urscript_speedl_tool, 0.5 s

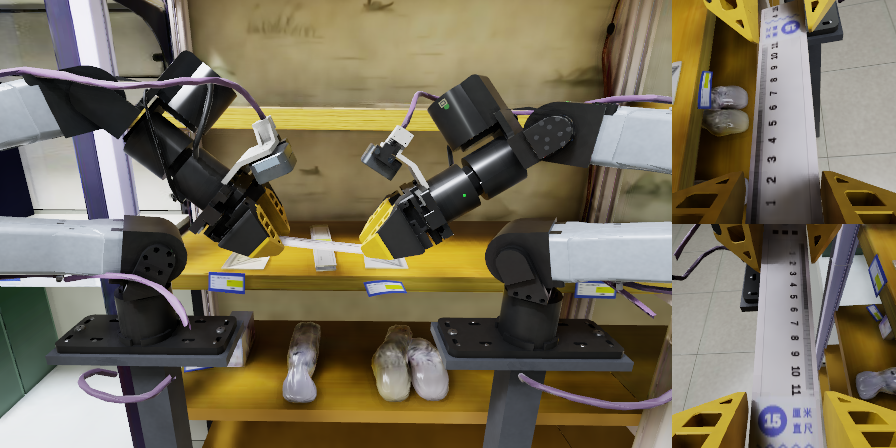R 41 165 444, -85 53 0, 3 5 100, 34. L -71 160 446, 75 66 6, -6 16 -98, 34. Camera 282, 0 31 95, 100 0 0

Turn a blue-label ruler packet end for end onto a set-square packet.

speedl(in_tool([0.001, 0.000, 0.000, 0.00, 0.00, 0.00]), a=5) # right
rq_move(172) # right
speedl(in_tool([0.001, 0.000, 0.000, -0.01, 0.00, 0.00]), a=5) # left
rq_move(99) # left
